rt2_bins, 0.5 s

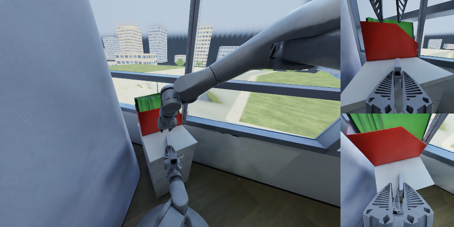R 532 52 196, 46 9 -88, 18 -98 0, 38. L 521 29 29, 97 14 -20, 15 -99 0, 26. Base. Camera 50 25 637, 84 0 -54, 0 -100 1

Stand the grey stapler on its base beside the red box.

0 128 128 128 128 128 128 170 146 118 128 127 127 119 223 128 128 128
